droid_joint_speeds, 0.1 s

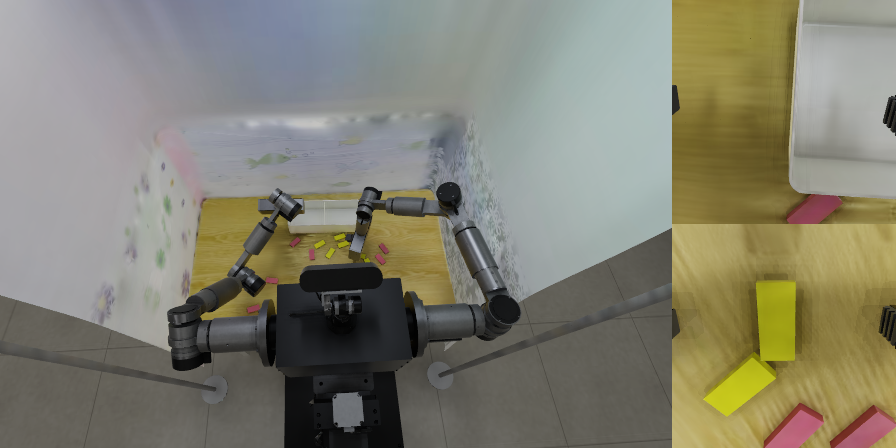R joints -5 98 -25 -60 98 67 -1, 383 -97 36, 0 0 -100, 93 -37 0, 92. L joints -124 -104 129 -85 3 106 -38, 539 185 99, 34 1 -94, -3 -100 -2, 92. Camera -182 24 1338, 47 -3 -88, -6 -100 0

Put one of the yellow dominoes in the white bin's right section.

[0.05, -0.01, -0.10, -0.07, 0.08, -0.08, 0.51, 0.00, 0.00, 0.00, 0.00, 0.00, 0.00, 0.00, 0.00, 0.00]
